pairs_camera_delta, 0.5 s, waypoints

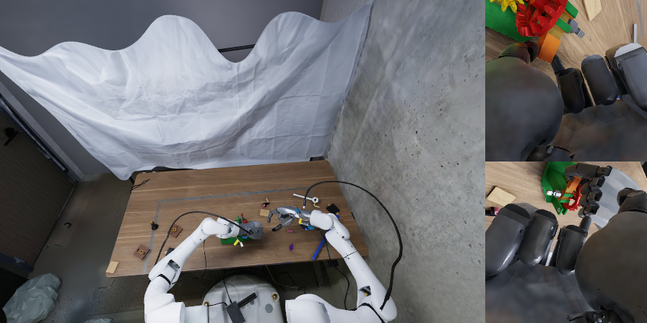R 151 328 1146, -49 80 33, 27 51 -82, 43, tips -73 -139 221, -72 -193 222, -31 -144 124, -10 -148 121, 4 -150 111. L 62 404 1267, -4 22 97, 97 -21 9, 18, tips -48 147 223, -47 175 224, -23 143 133, -4 147 129, 11 154 117. Camera 1311, -3 -66 -75

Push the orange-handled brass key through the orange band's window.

R: position x=+1 y=+0 z=+0 rotation rx=+0.0 ry=+0.0 rz=+0.0 grip=+2 thumb thumb_x=+1 thumb_y=-1 thumb_z=+0 index index_x=+0 index_y=+1 index_z=+0 middle middle_x=+0 middle_y=+0 middle_z=+0 ring ring_x=+0 ring_y=+0 ring_z=+0 little little_x=+0 little_y=+0 little_z=+0 | L: position x=-2 y=-1 z=+1 rotation rx=+0.7 ry=-0.8 rz=+0.3 grip=+8 thumb thumb_x=+0 thumb_y=+0 thumb_z=+0 middle middle_x=+0 middle_y=+0 middle_z=+0 little little_x=+0 little_y=+0 little_z=+0
